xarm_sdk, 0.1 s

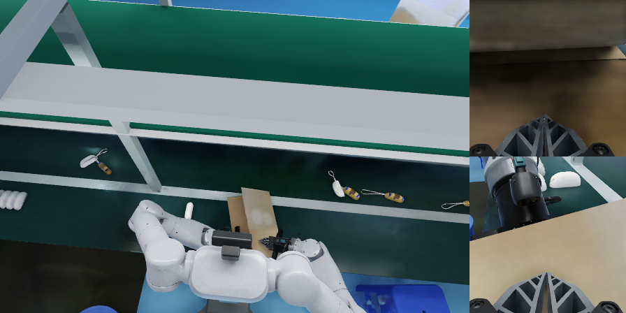R 189 -128 105, 22 84 -49, 97 -25 1, 0. L 199 -100 20, 16 -86 -49, -98 -18 -1, 0. Camera -104 -5 1395, 50 2 -87, 9 -100 2
right.set_servo_cartesian([188.7, -128.3, 105.2, 179.4, -60.3, 76.3])
right.set_gripper_position(0)
left.set_servo_cartesian([199.4, -100.0, 20.3, -178.8, -60.6, -80.9])
left.set_gripper_position(0)

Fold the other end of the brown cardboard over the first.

right.set_servo_cartesian([187.4, -128.0, 99.5, 179.9, -59.9, 75.9])
left.set_servo_cartesian([191.4, -95.8, 12.7, -179.9, -59.3, -80.5])
